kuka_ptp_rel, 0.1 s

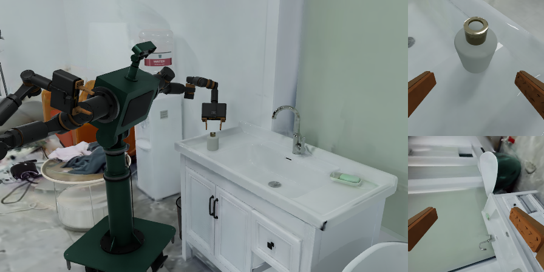R joints 141 4 145 146 99 -92 -29, 261 -503 452, 96 0 -28, -28 2 -96, 72. L joints 22 19 -42 -123 -100 56 31, 422 363 102, 22 -67 -71, -95 -31 1, 72. Base. Camera 1135 -1616 819, -34 88 -34, 93 36 0

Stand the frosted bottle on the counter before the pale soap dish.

L: PTP_REL {A1 0.03, A2 0.73, A3 0.70, A4 -0.09, A5 1.19, A6 -0.38, A7 -0.73}
L: GRIP(71.4)
